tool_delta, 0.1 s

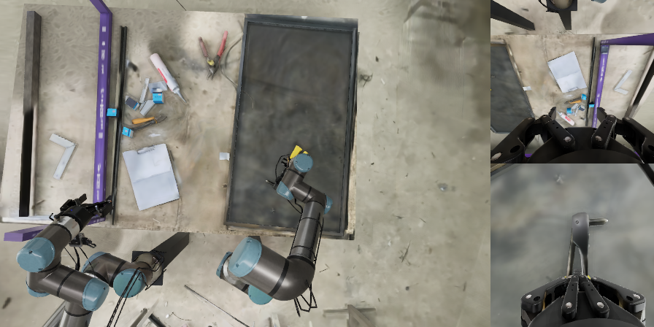R 232 1363 93, 0 100 0, -84 0 54, 0. L -527 970 -38, 2 88 47, -100 -1 6, 88. Camera 1393, 0 100 9, 100 0 0

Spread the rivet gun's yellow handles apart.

R501500506500500500499
